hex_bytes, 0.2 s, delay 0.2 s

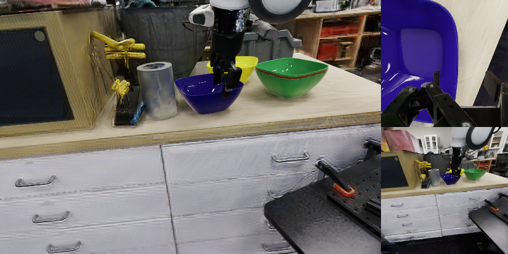R 70 220 624, -8 96 28, 28 29 -92, 60. Camera 320, -4 47 88, 100 7 0

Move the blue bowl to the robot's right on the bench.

7FC7FB80280080080050F
